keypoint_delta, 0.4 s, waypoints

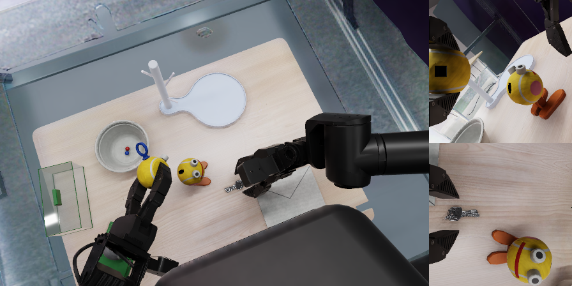R 79 862 118, -39 91 -16, -38 0 93, 48. L -131 710 118, 21 36 91, -73 67 -10, 56. Camera 904, 0 97 25, 100 0 0

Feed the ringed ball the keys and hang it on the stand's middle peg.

R496514497499500503502500495 L499501500512488502489509498
